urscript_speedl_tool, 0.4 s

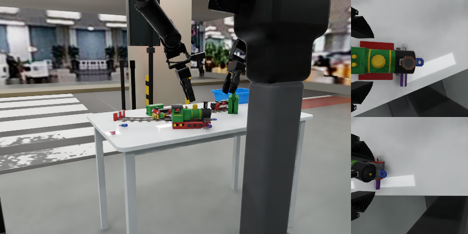R 270 179 1298, -30 90 -31, 38 -18 -91, 49. L 80 204 1232, 34 94 6, 15 1 -99, 67. Camera 344, 0 23 97, 100 0 0

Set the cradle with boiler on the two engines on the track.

speedl(in_tool([0.000, 0.000, 0.000, 0.00, 0.00, 0.00]), a=5) # right
rq_move(126) # right
speedl(in_tool([-0.009, -0.001, 0.011, -0.01, -0.63, 0.01]), a=5) # left
rq_move(82) # left
